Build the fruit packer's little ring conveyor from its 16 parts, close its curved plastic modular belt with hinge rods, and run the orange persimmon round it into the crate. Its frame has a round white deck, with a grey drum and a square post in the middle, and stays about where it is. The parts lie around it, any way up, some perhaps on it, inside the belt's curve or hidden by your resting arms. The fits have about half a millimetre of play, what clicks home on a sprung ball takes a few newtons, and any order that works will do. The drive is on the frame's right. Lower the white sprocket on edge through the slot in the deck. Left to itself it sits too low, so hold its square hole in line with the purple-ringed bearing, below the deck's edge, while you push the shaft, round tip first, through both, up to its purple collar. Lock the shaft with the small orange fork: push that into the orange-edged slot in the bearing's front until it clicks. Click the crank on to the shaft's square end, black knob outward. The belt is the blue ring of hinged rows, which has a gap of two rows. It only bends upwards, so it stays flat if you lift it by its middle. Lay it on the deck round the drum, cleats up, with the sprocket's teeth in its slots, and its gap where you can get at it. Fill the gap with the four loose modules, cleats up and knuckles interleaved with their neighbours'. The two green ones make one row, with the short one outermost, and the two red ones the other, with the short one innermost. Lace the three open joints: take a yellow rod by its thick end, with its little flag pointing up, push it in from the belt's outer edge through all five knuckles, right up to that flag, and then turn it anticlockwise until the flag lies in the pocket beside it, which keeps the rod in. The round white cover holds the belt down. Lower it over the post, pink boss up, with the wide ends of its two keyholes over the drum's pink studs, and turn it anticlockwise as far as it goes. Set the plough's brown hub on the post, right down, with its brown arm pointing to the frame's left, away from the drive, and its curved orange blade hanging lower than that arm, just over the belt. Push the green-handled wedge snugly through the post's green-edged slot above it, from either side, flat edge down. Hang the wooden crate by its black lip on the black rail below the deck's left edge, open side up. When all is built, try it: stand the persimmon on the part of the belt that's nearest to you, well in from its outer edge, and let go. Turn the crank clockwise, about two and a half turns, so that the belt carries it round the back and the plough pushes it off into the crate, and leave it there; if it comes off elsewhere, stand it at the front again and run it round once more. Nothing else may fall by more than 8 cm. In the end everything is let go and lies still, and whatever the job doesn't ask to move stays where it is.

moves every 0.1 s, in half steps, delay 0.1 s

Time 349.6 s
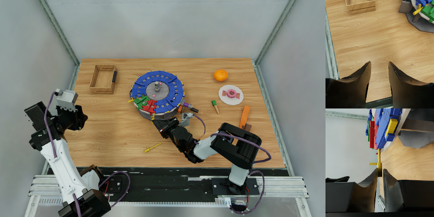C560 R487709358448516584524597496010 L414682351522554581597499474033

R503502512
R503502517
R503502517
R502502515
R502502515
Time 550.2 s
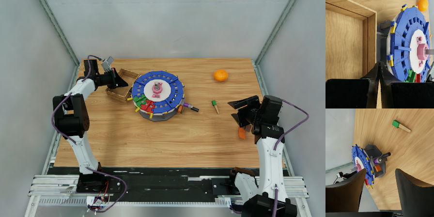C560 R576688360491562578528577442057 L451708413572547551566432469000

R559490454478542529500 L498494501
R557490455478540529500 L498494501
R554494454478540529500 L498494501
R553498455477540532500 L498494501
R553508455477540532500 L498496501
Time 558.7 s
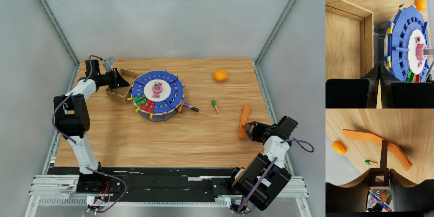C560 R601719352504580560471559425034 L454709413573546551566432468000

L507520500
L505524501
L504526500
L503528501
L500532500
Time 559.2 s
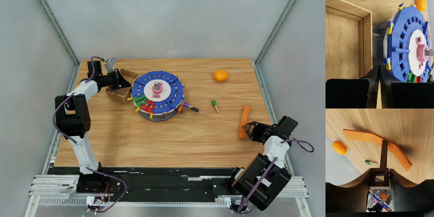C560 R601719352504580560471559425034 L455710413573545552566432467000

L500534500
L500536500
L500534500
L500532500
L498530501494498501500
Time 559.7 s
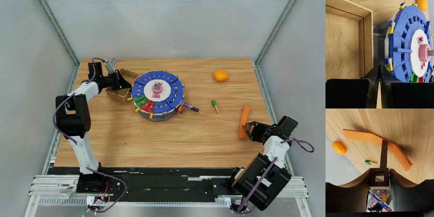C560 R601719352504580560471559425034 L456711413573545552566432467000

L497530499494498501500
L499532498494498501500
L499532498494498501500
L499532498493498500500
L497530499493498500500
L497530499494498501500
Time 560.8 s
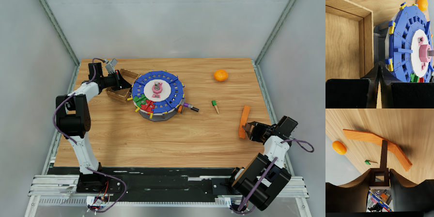C560 R601719352504580560471559425034 L456711413572544553566432467000

L497528499494500501500
L497526499494498501500
L497528499494498501500
L497528499494498501500
L497528499494500501500
L497528499494500501500
L497528499494500501500
L497528499494498501500
L497528499494498501500
L497526499494498501500
L497526499494500501500
L497526499494500501500
L497526499494500501500
L497526499494498501500
L497526499494498501500
L497524499494500501500
L499522498494500501500
L499522498494500501500
L499520498
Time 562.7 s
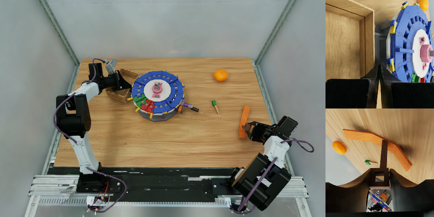C560 R601719352504580560471559425034 L456712413572545553566432467000

L497520499
L497520499
L499516498
L498512501
L498510501
L498508501
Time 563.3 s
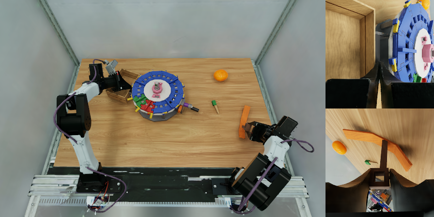C560 R601719352504580560471559425034 L456714413572546552566432468000

L498508501
L498510501
L498508501
L498508501
L498508501
L498508501
L498508501
L498508501
L498508501
R499486498 L497502502
R499472498 L497498502
R499444498 L494486501
R497414499 L492474502
R485398511509490492490 L476456502
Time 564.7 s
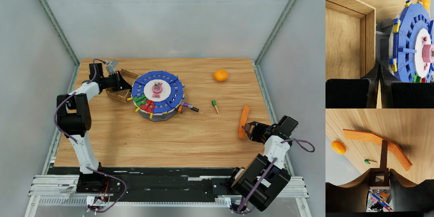C560 R601715351504580559470557424034 L455714413572547551566431470000

R469398518517480485490 L464442502
R452424517520474483490 L461434477511502507514
R446440518520470483490 L464432447519504512508
R454448520522472482490 L477432425521508513506
R458452523522472482490 L488426412529510518504
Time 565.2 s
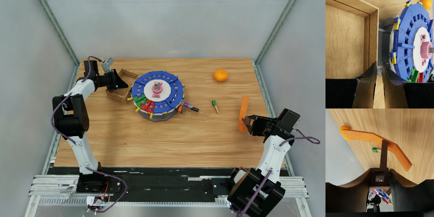C560 R595703354503574567483566427034 L450708408570550551569435469006

R459452524526470480490 L488430412533510520506
R458452527527470479490 L485444407532510523505
R458452527531468477490 L485452407532508523507
R456454528531468477490 L485454407533508525507
R456454528531468477490 L485458407531508526505
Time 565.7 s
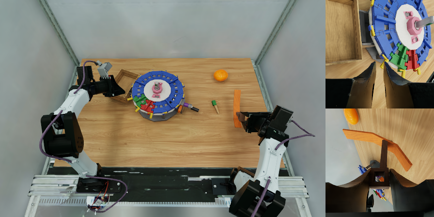C560 R587698358499566575501575434034 L449699391568549555573450454019

R456452528531468477490 L485458407531508526507
R458450527531470477490 L485460407531508526507
R458450527532470475490 L486468404529508525505
R458450527532470475490 L486470404527508526508
R458450527532470475490 L487474403526508524507
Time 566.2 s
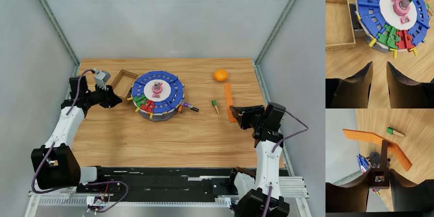C560 R578692362491557582519582445034 L448690374564548560576471442028

R462450527532472475490 L487476403524506525505
R462450527533472474490 L487480403524506525507
R463448528534472475490 L487482403523506524507
R463446528536474474490 L487486403521508525505
R456442532538470471490 L489500430513504518500
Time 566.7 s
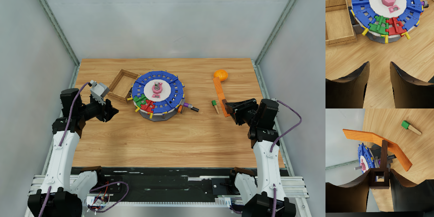C560 R570687365482547586535585461034 L446682357560545567576495435039

R448440535540466470490 L492512458504502511500
R443438538544462468490 L494524482496500505500
R444432540545462467490 L495526491494500501500
R443428541550462466490 L497520495
R441424542553460467490 L497518495
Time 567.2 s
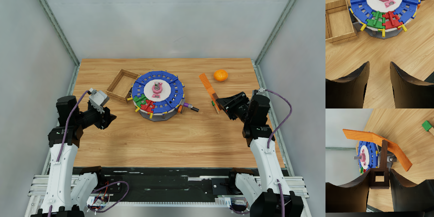C560 R559685370469539587553583482034 L446682353559546566575500434039

R437424544555458468490 L497514495
R437426544558458468490 L497512495
R434432541558456468490 L497512495
R433434539558456468490 L500512496
R431436540559456470490 L500512496
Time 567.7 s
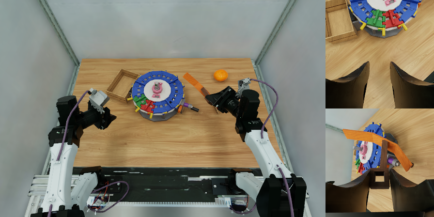C560 R547684375454530584566574510034 L446682353559546566575500434039

R431434540562456471490 L500512496
R431436540562454471490 L500512496
R430436539562454471490 L500512496
R430436539560454472490 L498508497
R428438535561454474490
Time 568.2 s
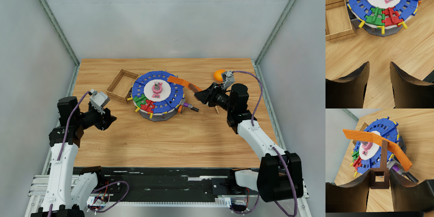C560 R535685381438522575570558541034 L446684352559547565575498434039

R430442534559454475490 L498494501
R429446532558454473490 L498494501
R429448532558454473490 L501496502
R430450531558454473490 L501494502
R449452520547464482490 L501494502
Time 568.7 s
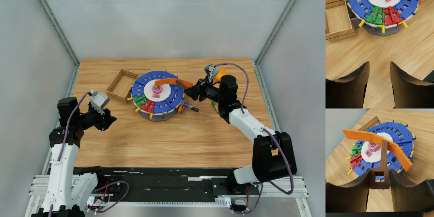C560 R523684387423518561563536568034 L445684352559547566575499434039

R453456518544466484490 L501494502
R458458515540470486490 L501494502
R453460518538468485490 L501494502
R465464511531476489490 L501496502
R470470508526478489490 L501496502
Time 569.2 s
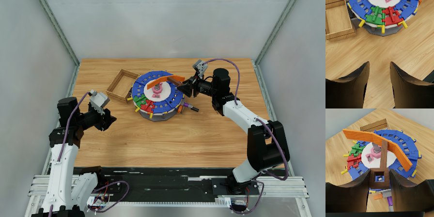C560 R516682391416517552554518582034 L445684352558547566575499434039

R474472506523480491490
R472472507523480491490
R472472507521480492490
R474474506521480492490
R472472507519480493490
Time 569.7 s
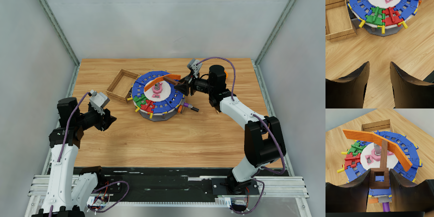C560 R512683392413518546548510587034 L445684352558547566575499434039

R475472505519482493490
R480472502516486495490
R486472499513488499490
R488470500512490500490
R490470499510492501490
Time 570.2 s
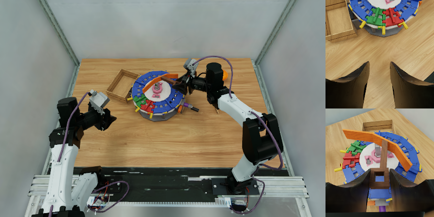C560 R511683393412519543545505589034 L445684352558546567575500434039

R491470501510492501490
R489468502510492501490
R489468502511492503490
R489468502511492503490
R489468502511492503490
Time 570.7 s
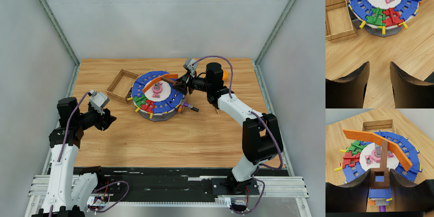C560 R511683393412519543545505589034 L445684352558546567575500434039

R489468502511492503490
R489468502511492503490
R491468501511492503490
R489468502511492503490
R491472501510494501490
R491476501510494501490
R493476500510494501490
R494476501508494502490
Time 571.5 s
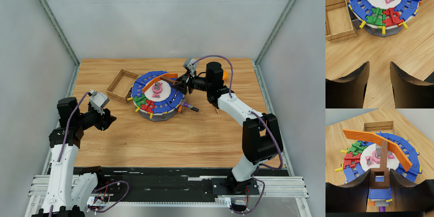C560 R510682393411519542544504590034 L445684352558546567575500434039

R494476501508496502490
R494476501508496502490
R494476501508496502490
R494478501508496502490
R494478501508496502490
R494476501508496502490
R494476501508496502490
R494478501508496502490
R494476501508496502490
R494478501508496502490
R494478501508496502490
R494478501508496502490
R494478501508496502490
R494478501508496502490
R494478501508496502490
R495480503507496500490
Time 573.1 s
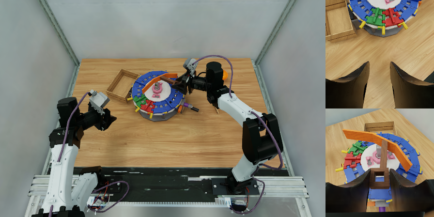C560 R510681393411518541543504590034 L445684352559546567575500434039

R497484502507498500490
R498492501
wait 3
R485500506
R471498514
R447496529
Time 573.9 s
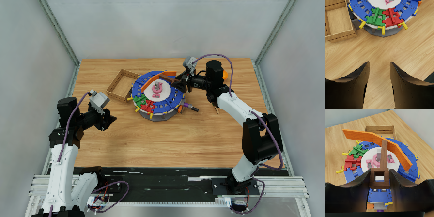C560 R507679393410516540540501592034 L445684352559546567575500434039

R432496542
R439498543497506499490
R446502538495508499490
R456506532492510498490
R463508531490510499490
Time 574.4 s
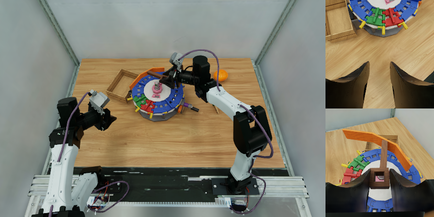C560 R494676398408514537537497593034 L445684352559546567575500434039

R466512525487510498490
R475516521487510498490
R487516517487510498490
R495520515487510498490
R498524513487510498490
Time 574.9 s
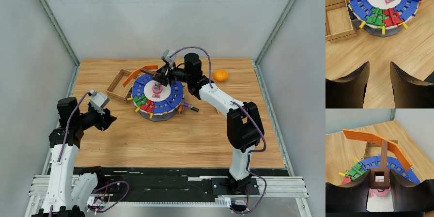C560 R487676401408514537537497593034 L445684352559546567575500434039

R495528512489510497490
R495528512490510499490
R493528511490508499490
R495524512491508501490
R498516513493508500490
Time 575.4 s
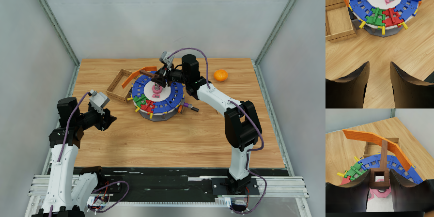C560 R486680401409516537537499593034 L445684352559546567575500434039

R501508513494508501490
R502502511497508502490
R503502510497508502490
R503502510497508502490
R503502510496508500490
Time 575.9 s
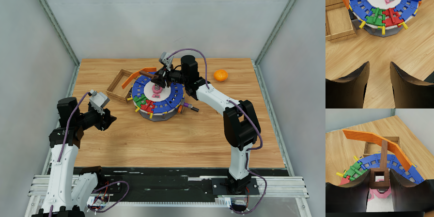C560 R485681401409516537538499593034 L445684352559546567575500434039

R503504510494508501490
R503504510494508501490
R503504510494508501490
R503504510496508500490
R503504510496508500490
R503504510496508500490
R503504510496506500490
R503504510496506500490
R504504507496506500490
R504504507496506500490
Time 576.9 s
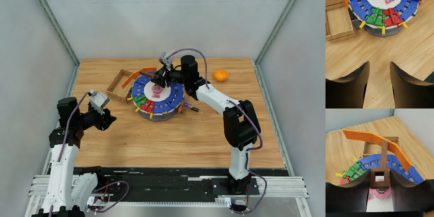C560 R485681402409517538539499592034 L445684352559546567575500434039

R504504507496506500490
R503504505496506500490
R503502505496504500490
R503502505
R502502503
R502502503
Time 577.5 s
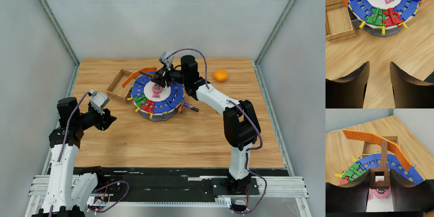C560 R486681402409517539540500592034 L445684352559546567575500434039

R502502503
R502502503
R502502503
R502508503497504502490
R505516504
R505522504
R505524504
R505524501
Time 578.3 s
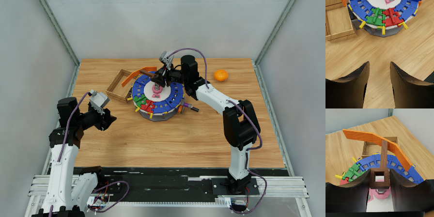C560 R485681403410516540540501591034 L445684352559546567575500434039

R504524500
R505522497
R505522497
R505524497
R505524497
R505524497
R505524497
R505524497
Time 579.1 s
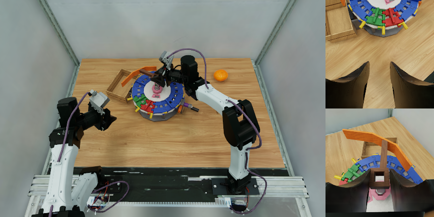C560 R485681403410515540541501591034 L445684352559546567575500434039

R505522497
R503514498
R502504499
hold
hold
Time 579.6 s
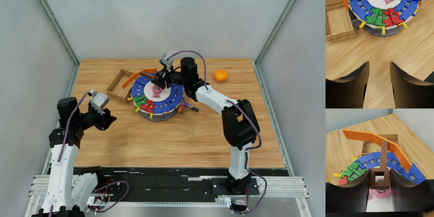C560 R486684403410516540541502591034 L445684352559546567575500434039

R503506501
R504510502
R505512501
R503510501
R503506501
R504502502
hold
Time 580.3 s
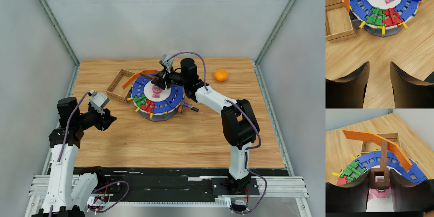C560 R486685402410516540541502591034 L445684352559546567575500434039

hold
R504502502
R503502501
R504502502
R504502502
R504502502
R504502502
R504502502
R504502502
R504500502
R504500502
hold
R504500502
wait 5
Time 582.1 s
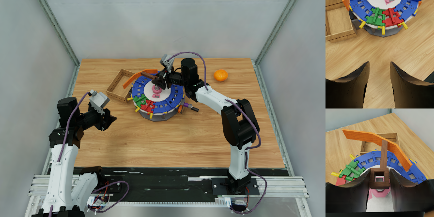C560 R486685403410516540541502591034 L445684352559546567575500434039

hold
R499506498
R501510497
R501516497
R501518497
R500512500
R498504501
hold
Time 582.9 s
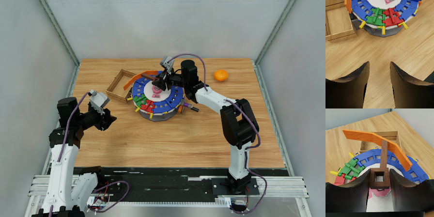C560 R486688403410517540541502591034 L445684352559546567575500434039

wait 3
R500502500
R500506500
R500512500
R500518500
R500518500
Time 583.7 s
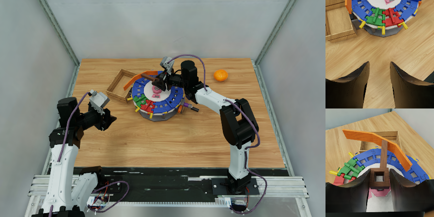C560 R486689403410516540541502591034 L445684352559546567575500434039

R500518500
R500516500
R500512500
R500508500
hold
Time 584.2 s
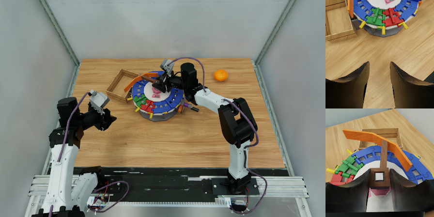C560 R486693403410517540541502591034 L445684352559546567575500434039

hold
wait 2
R500502500
R500506500
R500512500
R500518500
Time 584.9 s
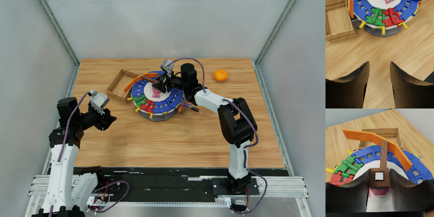C560 R486693403410516540541501591034 L445684352559546567575500434039

R500518500
R498520501
R498516501
R498512501
R500516500
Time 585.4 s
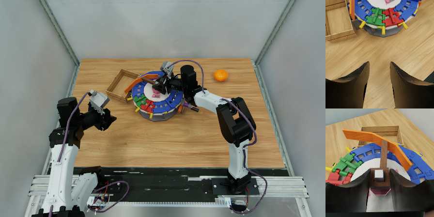C560 R486695403410516540541501591034 L445684352559546567575500434039

R498522501
R498522501
R498518501
R498510501
R498508501
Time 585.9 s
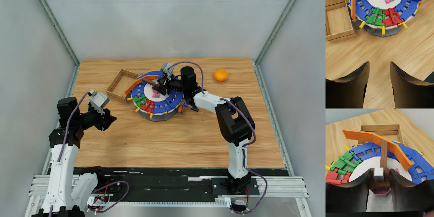C560 R486697403410516540541501591034 L445684352559546567575500434039

R498508501
R498508501
R498508501
R500508500
R500508500
R500504500498500501514
R500500500498500501514
R500500500498502501513
hold
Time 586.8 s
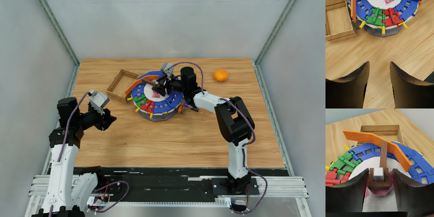C560 R486698403410515540541501591047 L445684352559546567575500434039

R502496499
hold
hold
hold
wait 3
R501498497
